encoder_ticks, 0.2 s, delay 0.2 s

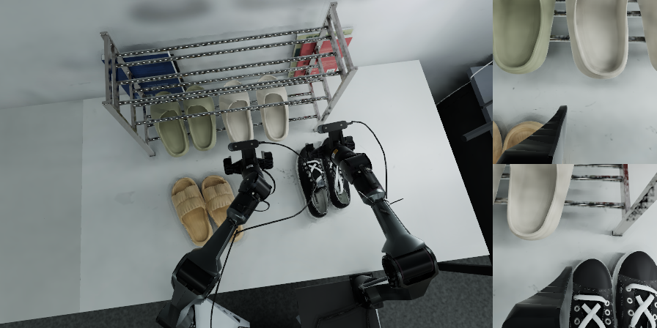R joints 9 102 -79 -2 34 7, 469 -226 168, 59 5 -81, 7 -100 -1, 99. L joints -40 119 -107 32 56 -55, 458 28 164, 62 3 -79, 2 -100 -2, 99. Camera 171 65 1105, 27 -3 -96, -14 -99 0
2150,3203,1144,2028,2436,2122,99,1590,3401,834,2409,2684,1421,99

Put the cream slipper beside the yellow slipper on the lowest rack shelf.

done
